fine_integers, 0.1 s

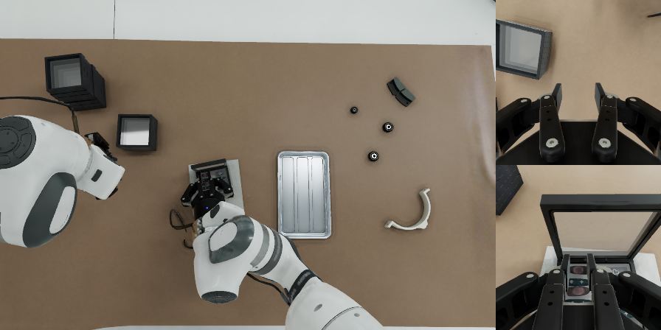R 528 100 27, 77 17 -62, 21 -98 0, 21. L 526 297 151, 3 1 -100, -97 -23 -3, 44. Camera 427 7 886, 15 -3 -99, 0 -100 3
52835,9971,2745,-27299,-2844,-13217,2121,52634,29721,15097,-24420,19337,-345,4435

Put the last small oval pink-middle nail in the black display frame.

52836,9970,2745,-27303,-2848,-13205,3414,52645,29714,15080,-24407,19334,-344,4396
